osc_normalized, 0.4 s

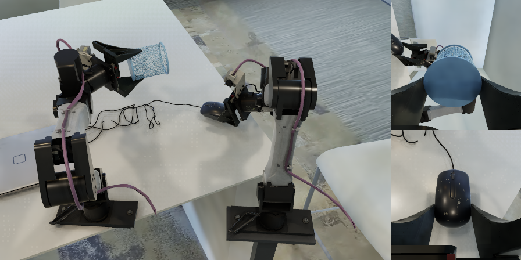R 377 -106 49, 40 82 -41, 91 -41 7, 62. L 280 138 295, 77 -63 -1, 2 1 100, 80. Camera -581 -61 938, 70 4 -71, 5 -100 0

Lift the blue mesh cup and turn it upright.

[0.001, 0.003, -0.010, -0.010, 0.006, -0.002, 0.50, 0.000, 0.000, 0.000, 0.000, 0.000, 0.000, 0.08]
